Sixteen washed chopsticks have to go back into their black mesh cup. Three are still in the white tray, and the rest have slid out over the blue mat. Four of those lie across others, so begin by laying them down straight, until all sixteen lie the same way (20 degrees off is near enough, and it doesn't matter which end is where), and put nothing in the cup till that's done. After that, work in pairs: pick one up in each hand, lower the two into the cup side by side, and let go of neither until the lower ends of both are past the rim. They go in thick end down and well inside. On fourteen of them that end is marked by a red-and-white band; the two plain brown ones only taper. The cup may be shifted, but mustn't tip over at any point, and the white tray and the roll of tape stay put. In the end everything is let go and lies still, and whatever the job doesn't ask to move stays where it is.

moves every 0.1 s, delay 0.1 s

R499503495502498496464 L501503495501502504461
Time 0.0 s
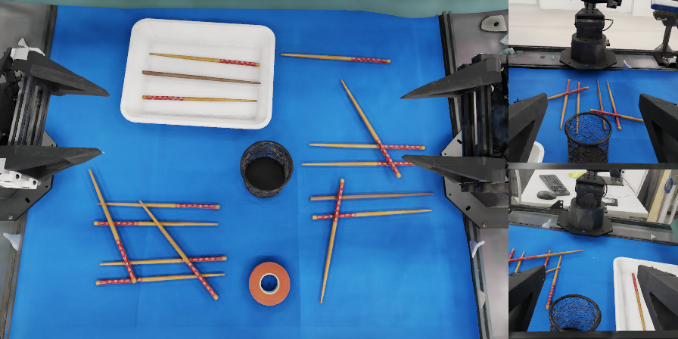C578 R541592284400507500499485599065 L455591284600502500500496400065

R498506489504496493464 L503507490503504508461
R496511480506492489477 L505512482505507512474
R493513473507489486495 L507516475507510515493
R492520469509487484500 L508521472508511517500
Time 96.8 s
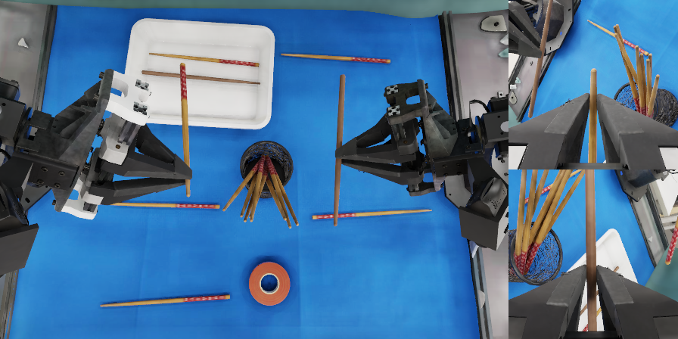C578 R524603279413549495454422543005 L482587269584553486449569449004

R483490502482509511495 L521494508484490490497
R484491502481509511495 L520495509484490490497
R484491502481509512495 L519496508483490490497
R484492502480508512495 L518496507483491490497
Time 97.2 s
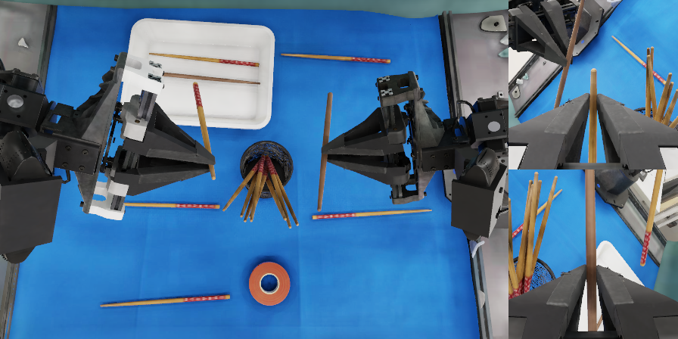C578 R519600279408538494468430564005 L488585272591540489464562430004

R485492502480508512495 L517496507483492490497
R486493502479507512495 L516498508483493489497
R487494502479506512495 L515498508482493489497
R490495501487504509495 L510500505488496493497
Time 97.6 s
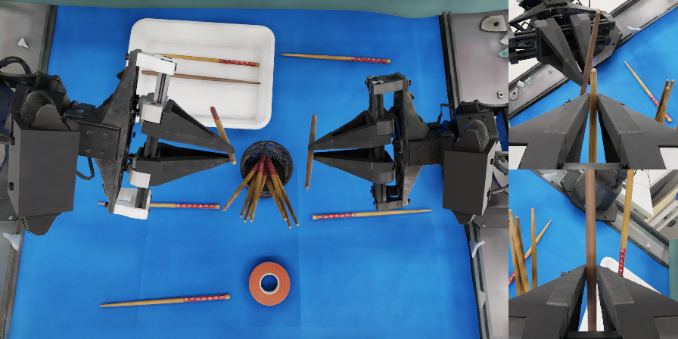C578 R514599279403525495482446582005 L493584274596527491478549416004

R491494502489503508495 L509498505488497493497
R492494501487503508495 L509499505488497492497
R492495501488502508495 L509500504490497493497
R492496502487502509495 L509500504489498492497
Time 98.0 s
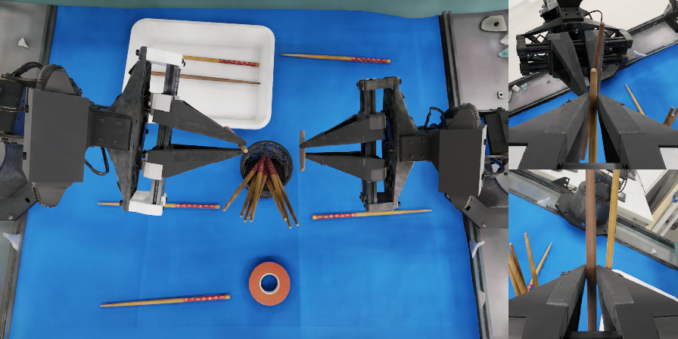C578 R512599279401516495489458590006 L496583276598517492486537408004

R492496502485502509495 L509500504487498492497
R493496501487502508495 L507500504489498493497
R495496501488501508495 L506499503489498492497
R495496501486501509495 L505499502488499491497
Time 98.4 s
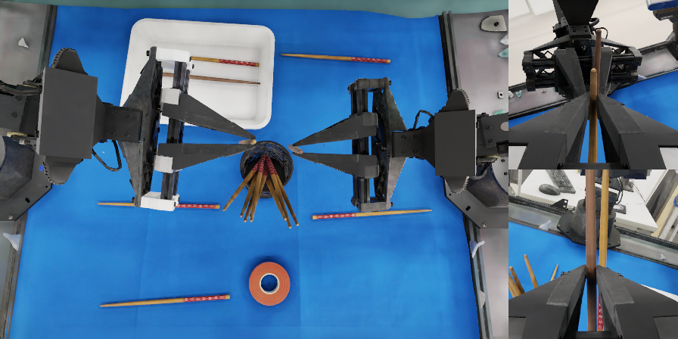C578 R510599279400508495493472596006 L498583277599508493491526404004

R497496501491501507495 L504500501491499494497
R498496502496501504495 L502500501496499497497
R498497501
R498497501
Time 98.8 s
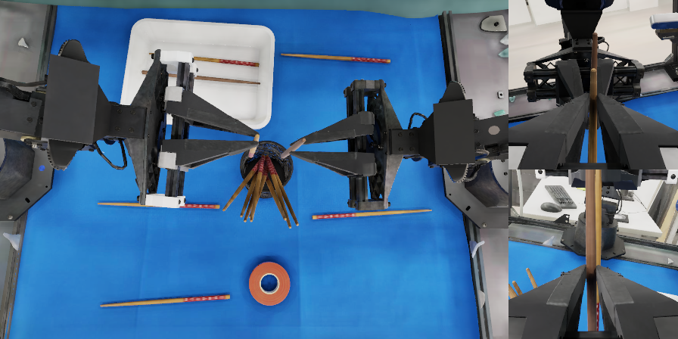C578 R509599279400502495495481598006 L499583278600502494494517402004

R499497500
R498495500
R498496500
R499497500
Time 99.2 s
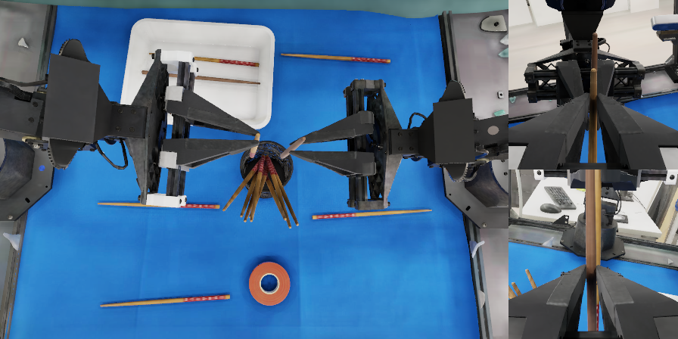C578 R509598280400502496496481598006 L499583278600502494494517402004

R499497500
R499498500
hold
R499498499
R499498500
R499498499
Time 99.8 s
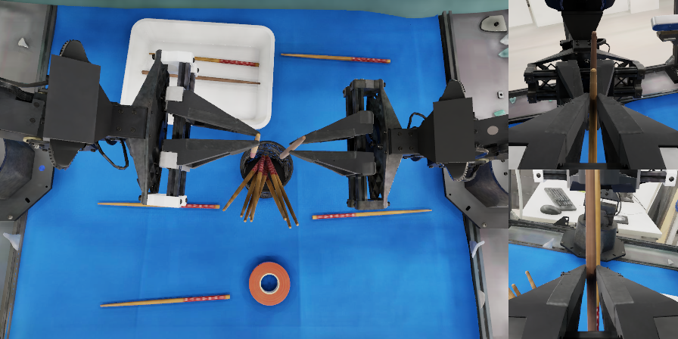C578 R509598280400501496496482598006 L499583278600501494494517402004

hold
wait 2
R500511500501500500495 L500510499501501500497
R500521499502499500495 L500521498502501500497
R502533498504499500495 L501533496504501500497
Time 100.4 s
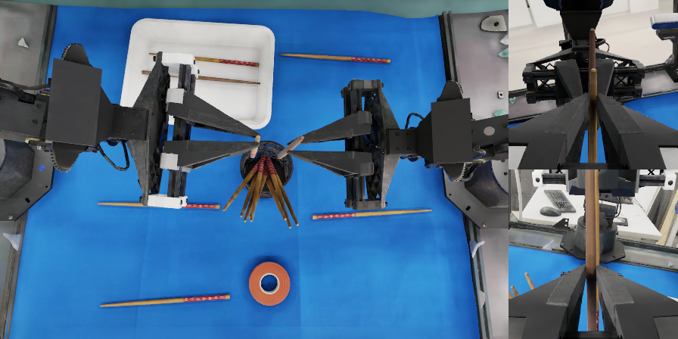C578 R508599279400500496496482598006 L499585278600501494494518402004

R503542498505499499495 L500538495504501500497
R504532499503500498495 L500527496503501500497
R504528499503500499495 L500524497502501500497
R504530498503499499495 L500526497503501500497
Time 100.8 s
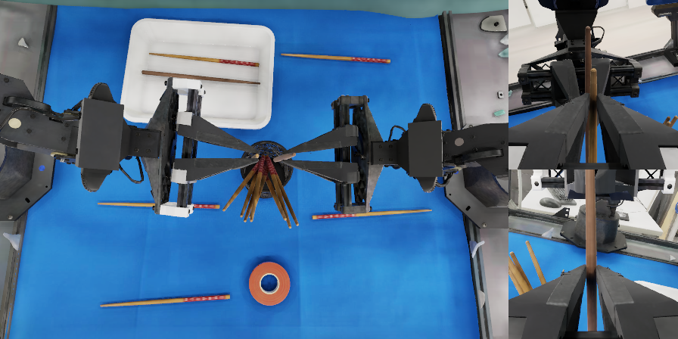C578 R508609279400500495496478597006 L499596276600502493492522403004

R504530497504499499495 L500527498503501501497
R505527496503499498495 L499525497503501501497
R505518497 L499515498
R505510497 L499507498
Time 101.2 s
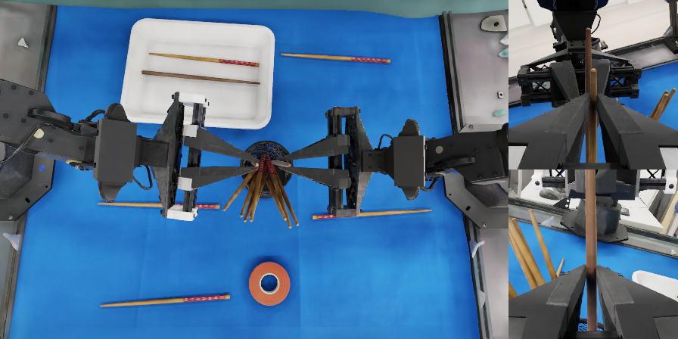C578 R507618279400500495495475597006 L499604276600503492491525404004

R505506498501499499514 L500502500500500500517
R505505499501499499514 L499502500500500500517
R505505499501499499511 L499501500500500500512
R505504499
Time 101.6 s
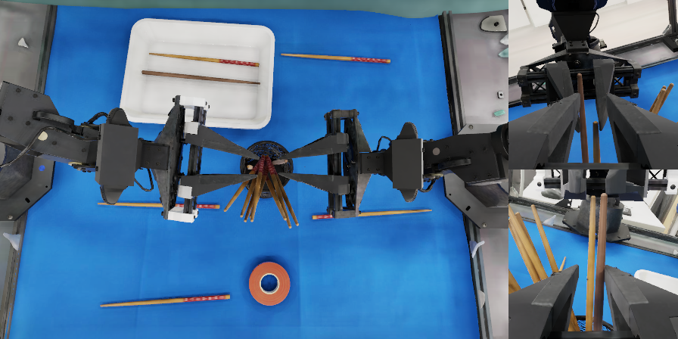C578 R508619278400500494494474596017 L499605275600502492491526404018

R503503500
R502502500
hold
R508493498 L492494499
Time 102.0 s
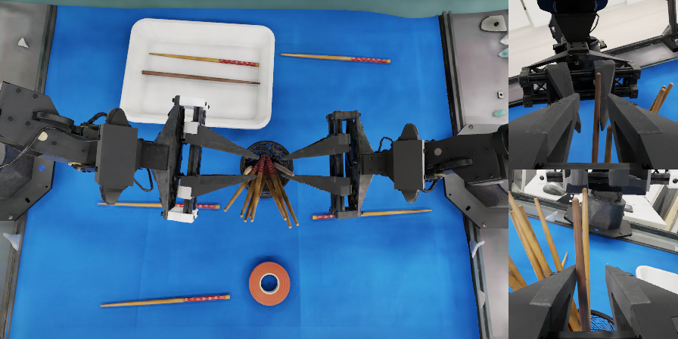C578 R508620278400501494494474596018 L499605275600502492491526404018

R514485497 L486486498
R514484496496500498500 L485484498503500501500
R511489498492500495500 L488487498507501503500
R509493505486502492500 L485492498511502505500
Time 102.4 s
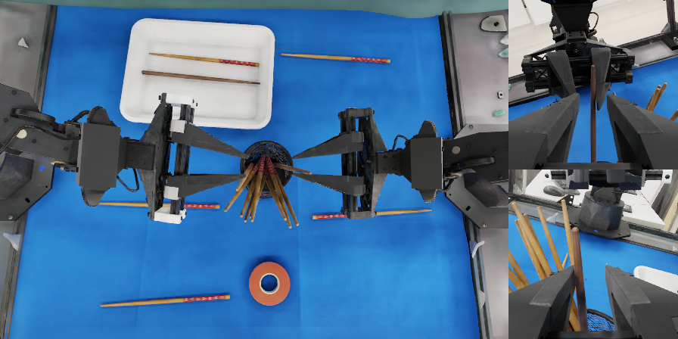C578 R512616278400502494494476597018 L496602275600504492491528404018

R508495511482505490500 L481495498515502507500
R504497518481507490510 L477499497517503507510
R500501522481509490510 L476501497516504508510
R495500524481510492505 L476504497516504508506
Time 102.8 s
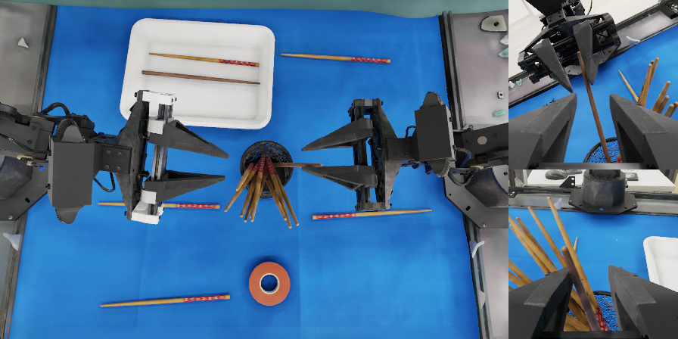C578 R515616281401514498497497600025 L489602274599514490485544412025

R493499524481511492500 L476506497517505508500
R492499523481511493500 L477508497516505507500
R491500522481511493500 L478510497516506507500
R490501522481511494500 L478512497515506508500
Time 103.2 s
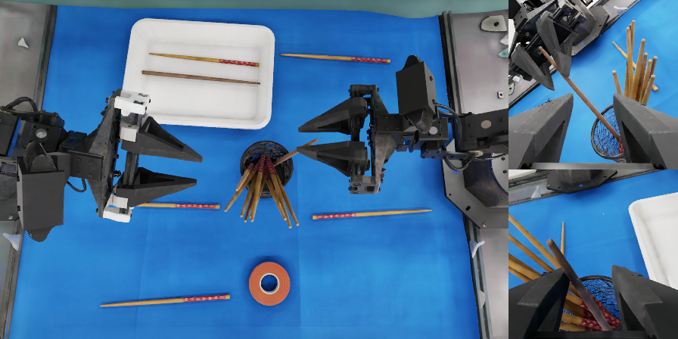C578 R514618289404526505511521597028 L480604273596526489475560424028

R489501522482512494500 L479512498516507508500
R489503521482512493500 L479513498516507508500
R489504520482512493500 L480512498516507508500
R490504521482513494500 L480514498516508508500
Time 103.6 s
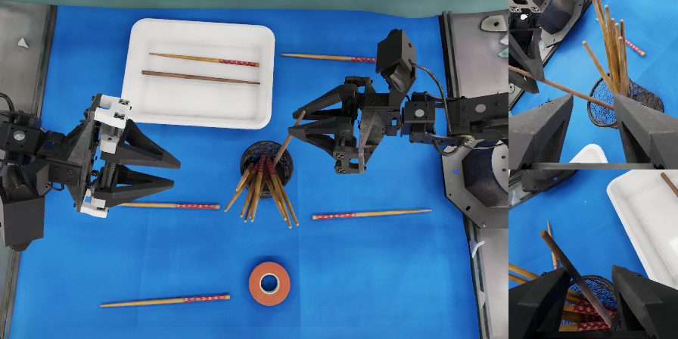C578 R512620296408537511527541587028 L472608272592537487463571440028

R490505520482513494500 L481515498516508508500
R489504520482513494500 L482514498515509508500
R489504520482513495500 L482514498515509508500
R489504520483514495500 L482515498514509508500
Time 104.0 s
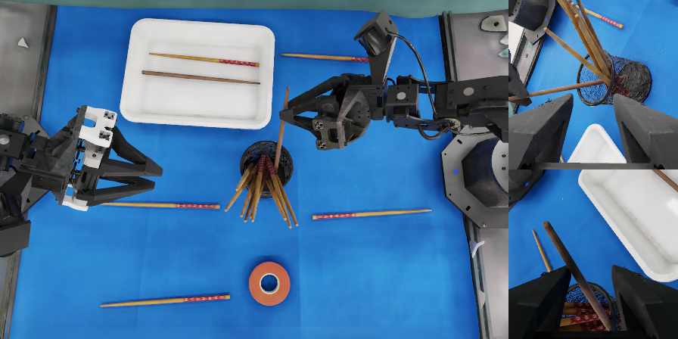C578 R509623302414548515544557570028 L465613272587548487451578461028

R489504519484514495500 L483515498513509508500
R489503519483515495500 L483516497513510509500
R489503518483515495500 L483515497513511509500
R490504518483516495500 L483516498513511509500
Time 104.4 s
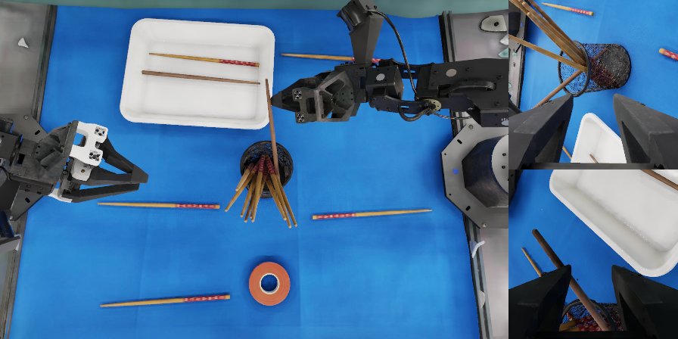C578 R507626308421558518559565547028 L459617271580558486440578482028

R490504518485515495500 L484516498513511509500
R490504518486515495500 L484516498513511508500
R490503518486515495500 L484517498513512509500
R490503518486516495500 L484517498513512509500
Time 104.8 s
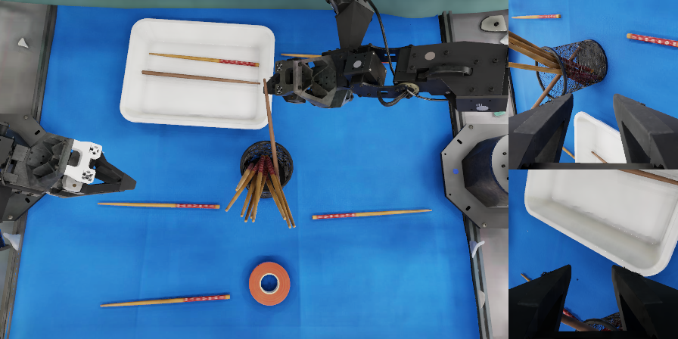C578 R504629313429568519571568520028 L453622271573567486433574505028

R491503518486517496500 L485517499512512509500
R491505517486516496500 L485517498512513508500
R490504517487516496500 L486517499512513508500
R491503517487517496500 L486517498511514509500
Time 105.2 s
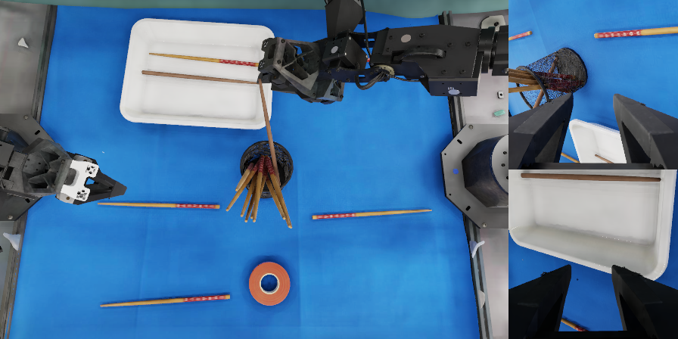C578 R502633318438576519577564492028 L448627270564576486429565527028

R491503516487518495500 L486518498512514509500
R492503516488518495500 L486518498511514510500
R491503515488518495500 L486518498511515510500
R492503515488518496500 L486519499511515510500
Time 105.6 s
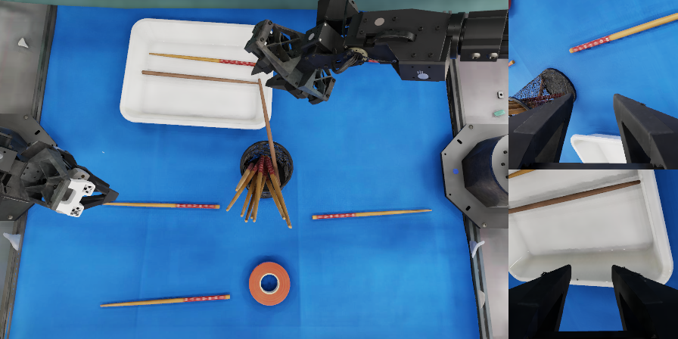C578 R500637323449584518576554464028 L443632270555583487431553549028

R492503516489518496500 L487519499510514510500
R493504515489519495500 L487519499510515510500
R492504514490519495500 L487518499510515510500
R493503514490519495500 L488518499509515510500
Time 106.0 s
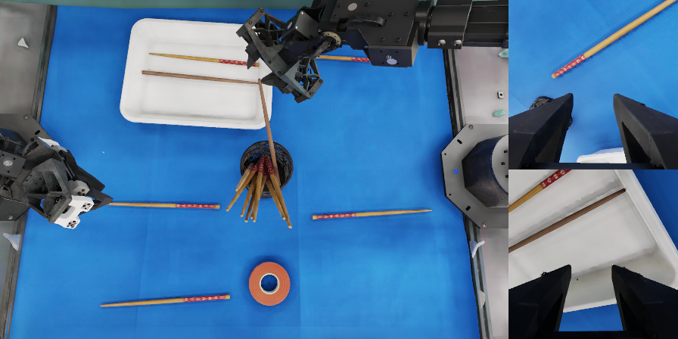C578 R498641326459590516568542440028 L439637269544589488438540568028

R493503514490519495500 L488519499509516510500
R494504513491519494500 L489519500509516510500
R494503512491519494500 L488519500509516510500
R494503512492520494500 L489518500508516510500
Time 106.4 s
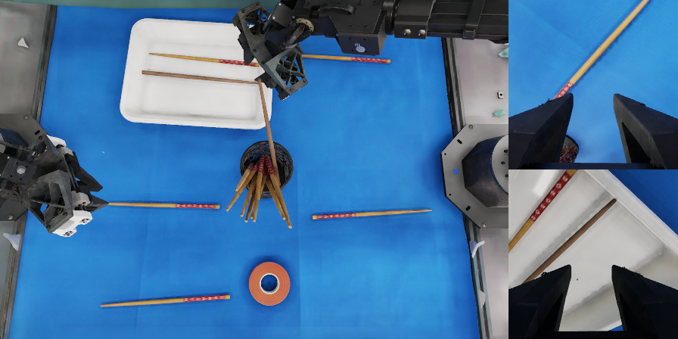C578 R497645330470595512554528420028 L436643269534594490451526583028

R494503511492520494500 L489518500508517511500
R495503511493520494500 L490518500507516511500
R496504510493520494500 L492517499507516510500
R496503510494520494500 L494516499506516510500
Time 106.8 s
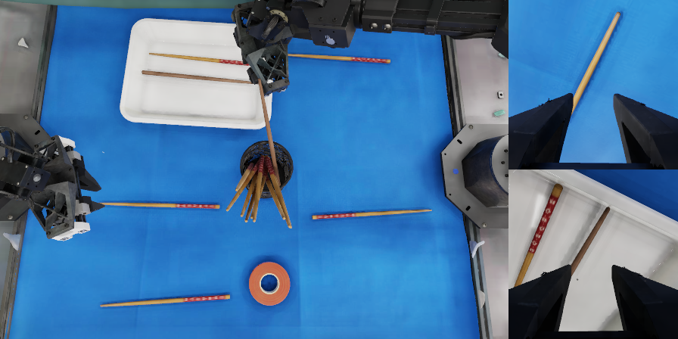C578 R495649332481598508534514407028 L432648269522597493467514594028

R497504509494521493500 L495515499506517510500
R497503507494521492500 L496515500506516510500
R497502506495520493500 L497514499505516510500
R498501504496518493500 L498512499504515509500
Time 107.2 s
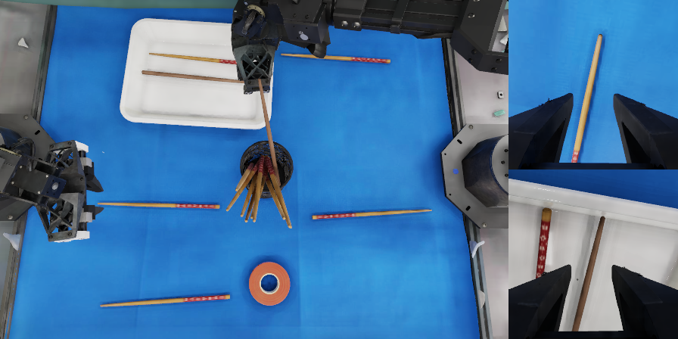C578 R495654334493600503510504401028 L430654269510599497487504599028

R498498504497517494500 L498510500504513509500
R498504504498511496500 L500515499502507506500
R498509504500505499500 L501519499501503504500
R499506504 L501517500
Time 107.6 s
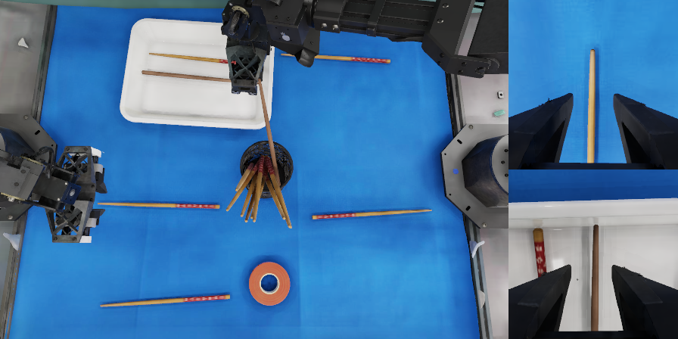C578 R495658334501600500494500400028 L430658269502600499500501600028

R499505503 L499515501
R500506502 L496515501
R501507502 L496515501
R501503503 L495512502
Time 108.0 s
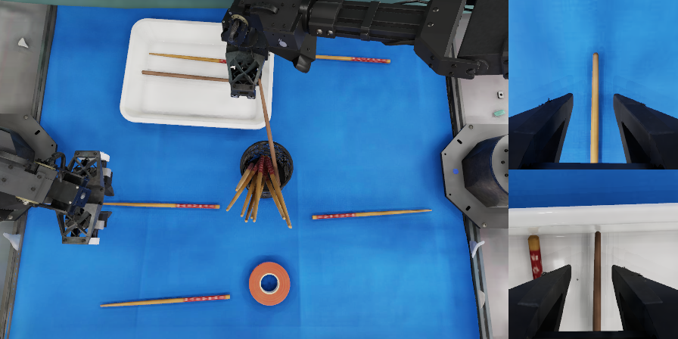C578 R494662335500600500493500400028 L431663269502600499501501600028

R500502501 L496509502
R501502501 L496507503
R499502500 L496507502
R499502500 L496507503
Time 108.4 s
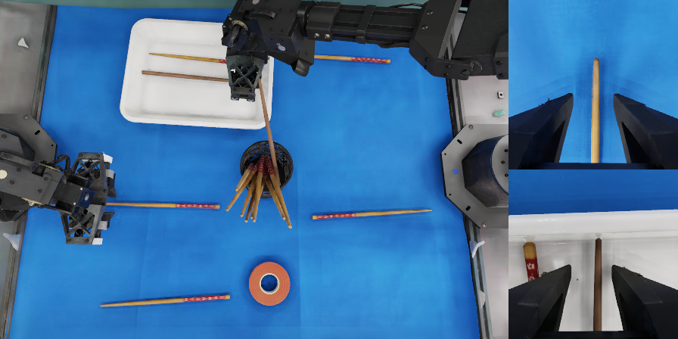C578 R494665335500600500493500400028 L431665268502600499501501600028

R499501500 L496506503
R499500501 L496504503
L495503503
L496503503
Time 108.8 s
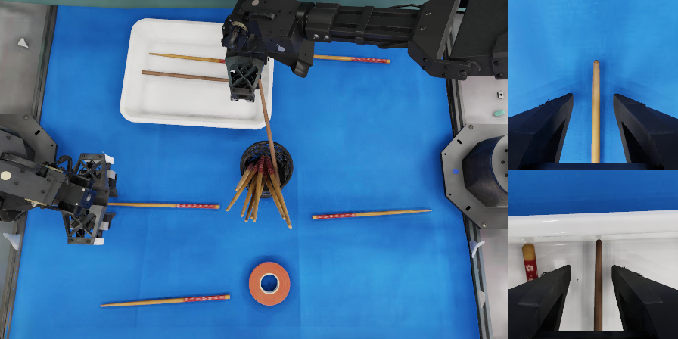C578 R494666335500600501493501400028 L431666268502600499501501600028

L495503503
L496503503
L497502502
L498501502
L497501502
L498501502
L498501502
L497501502
L498501501
hold
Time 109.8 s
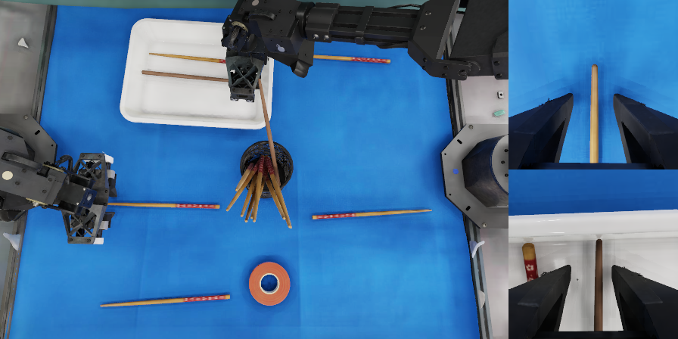C578 R494666335500600501493501400028 L430667269501600499501501600028

hold
hold
R500499498500500500486 L499499501500500500486
R500499496500500500486 L499498501500500500486
R501499497500500499477 L500499499500500500477
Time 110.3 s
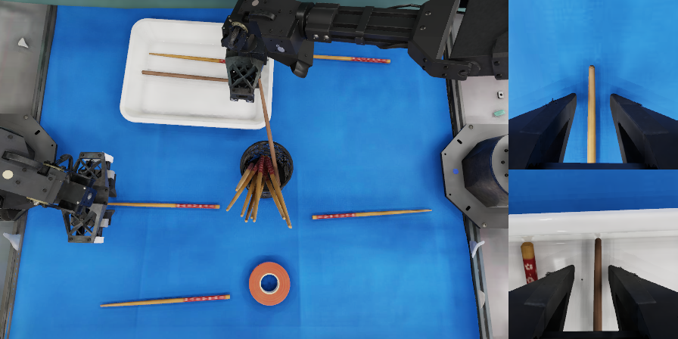C578 R494666335499600501493501400019 L430667269500600500500500600019

R501499497500501499484 L501499497500501499484
R502500497500501499495 L501499497
R501499497 L501499497
R502499497 L501499497
